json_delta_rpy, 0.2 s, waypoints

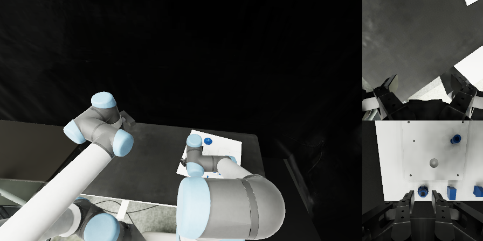R 359 -110 55, 0 0 -100, -27 -96 0, 30. L 335 247 307, 3 0 -100, -68 -74 -2, 85. Camera -127 -43 964, 70 1 -71, 3 -100 3

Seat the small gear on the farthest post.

{"right": {"position": {"x": 0.0, "y": 0.0, "z": -10.2}}, "left": {"position": {"x": 0.0, "y": 0.0, "z": -0.1}}}
